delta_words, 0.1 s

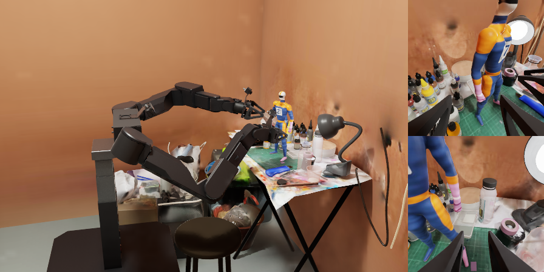R 354 625 1732, 87 24 43, 45 0 -89, 31. L 276 570 1883, 95 20 -22, -23 0 -97, 61. Base. Camera 771, 0 34 94, 100 0 0

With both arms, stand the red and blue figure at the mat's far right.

R left 7 up 22 away 5 tipaway 1 ccw 8 tipright 1 open 2 L right 5 down 1 away 4 ccw 1 open 1
